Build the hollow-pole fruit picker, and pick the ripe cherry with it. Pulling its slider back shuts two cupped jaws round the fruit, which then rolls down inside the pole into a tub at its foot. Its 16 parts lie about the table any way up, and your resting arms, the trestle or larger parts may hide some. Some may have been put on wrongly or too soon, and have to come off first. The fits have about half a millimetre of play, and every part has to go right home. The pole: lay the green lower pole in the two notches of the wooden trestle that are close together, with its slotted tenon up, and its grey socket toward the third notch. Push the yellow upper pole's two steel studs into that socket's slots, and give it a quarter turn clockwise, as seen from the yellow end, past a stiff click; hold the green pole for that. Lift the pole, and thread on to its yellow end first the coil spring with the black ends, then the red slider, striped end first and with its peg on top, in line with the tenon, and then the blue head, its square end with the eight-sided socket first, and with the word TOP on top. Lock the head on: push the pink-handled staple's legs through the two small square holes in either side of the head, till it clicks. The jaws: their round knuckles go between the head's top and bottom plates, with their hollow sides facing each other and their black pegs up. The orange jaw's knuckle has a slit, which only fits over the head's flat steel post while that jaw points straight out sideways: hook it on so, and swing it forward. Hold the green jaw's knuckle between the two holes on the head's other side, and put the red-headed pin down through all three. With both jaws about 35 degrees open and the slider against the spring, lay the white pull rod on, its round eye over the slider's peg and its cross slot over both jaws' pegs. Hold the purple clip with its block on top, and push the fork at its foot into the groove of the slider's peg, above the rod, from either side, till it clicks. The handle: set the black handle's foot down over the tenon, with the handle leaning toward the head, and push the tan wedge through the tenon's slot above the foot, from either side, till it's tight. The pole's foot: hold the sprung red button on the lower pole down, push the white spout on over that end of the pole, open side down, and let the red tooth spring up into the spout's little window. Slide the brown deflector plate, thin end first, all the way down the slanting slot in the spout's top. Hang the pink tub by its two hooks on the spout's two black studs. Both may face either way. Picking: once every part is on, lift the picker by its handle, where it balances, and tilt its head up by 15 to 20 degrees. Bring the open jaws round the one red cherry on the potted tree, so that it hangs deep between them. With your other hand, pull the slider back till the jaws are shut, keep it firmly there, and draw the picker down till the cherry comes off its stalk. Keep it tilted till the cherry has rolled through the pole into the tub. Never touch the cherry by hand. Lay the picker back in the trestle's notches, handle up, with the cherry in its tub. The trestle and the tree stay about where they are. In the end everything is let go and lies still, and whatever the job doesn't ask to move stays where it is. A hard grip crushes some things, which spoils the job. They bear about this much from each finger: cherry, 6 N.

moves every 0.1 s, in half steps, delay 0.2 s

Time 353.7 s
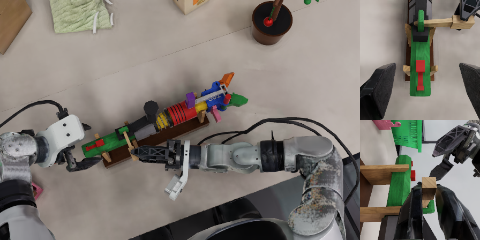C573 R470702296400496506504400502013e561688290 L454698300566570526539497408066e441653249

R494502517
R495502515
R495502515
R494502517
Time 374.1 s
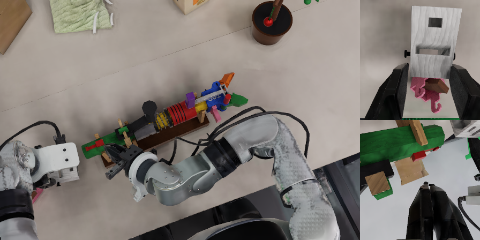C573 R457698299426545551433464435000e532672296 L429711288510599506531502405038e440652244

R489506507512504495500 L510494522504486489490
R487506506512502495500 L510494522504486489490
R489506507512504495500 L512494523504486489490
R491502508512502495500 L510494520505488491490
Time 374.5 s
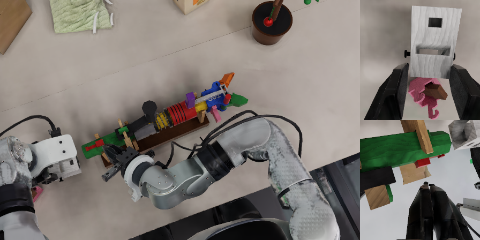C573 R456701300429545554431470434000e529672295 L430711290514599506539500408038e440653247

R494498506509502499500 L508494515504492493490
R496494507506502500500 L508492513506498496490
R496492505 L506492513
R496492505 L508492513
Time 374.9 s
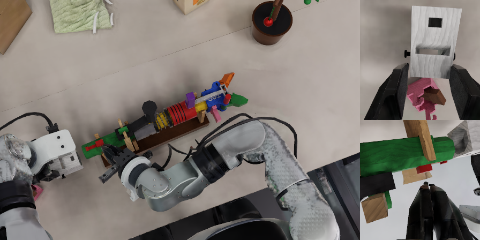C573 R456702300431545556429474434000e527673294 L430711291516598507544499410038e440654248

R496490505 L509492511
R496490505 L506494508
R497492503 L504496506
R497494501 L503498505
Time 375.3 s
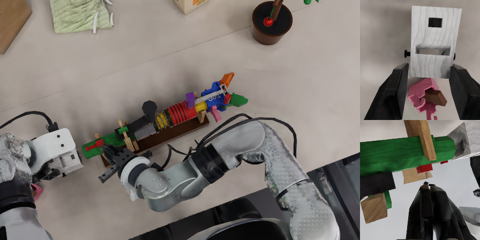C573 R456702300431545557429475434000e527672294 L431711292517598508544500410038e440654248

R497496501
hold
hold
hold
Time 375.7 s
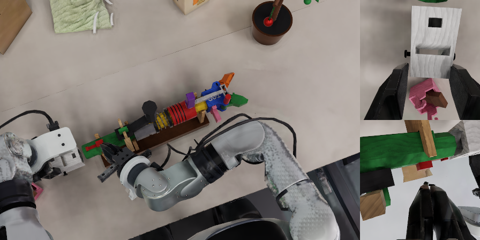C573 R455701301431544557429475434000e527672294 L431711292518598508544500410038e440654248

hold
R494506504500498500500
R488510511500496500500
R487514515
R492514510
R496520505
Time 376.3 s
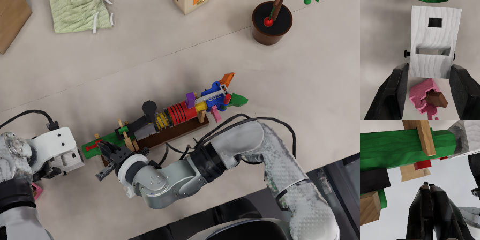C573 R453701302429542556431475432000e526673294 L431711293518598509544500410038e440654248

R499522504
R501526504498500499500
R501526504
R501520503
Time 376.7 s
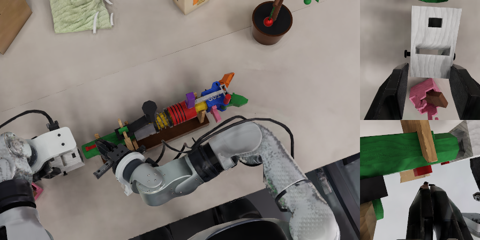C573 R452704303429543556431474432000e526674293 L431711293518598509544500410038e440654248

R501510503
R502506501
R502506501
R502506501
